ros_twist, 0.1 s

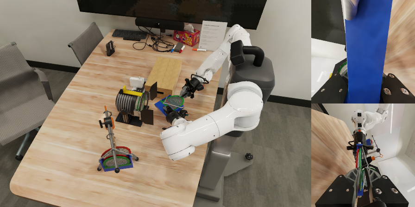R 285 -138 145, 43 90 -11, 37 -7 93, 13. L 363 -35 112, 63 -73 -28, -37 4 -93, 21. Camera 182 810 1042, 19 -67 -71, -96 -27 0

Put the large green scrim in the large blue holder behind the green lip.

right_twist: {linear: {x: -0.058, y: -0.165, z: 0.029}, angular: {x: -0.02, y: 0.02, z: -0.02}}
right_gripper: {position: 0.019}
left_twist: {linear: {x: 0.000, y: 0.000, z: 0.000}, angular: {x: 0.00, y: 0.00, z: 0.00}}
left_gripper: {position: 0.000}
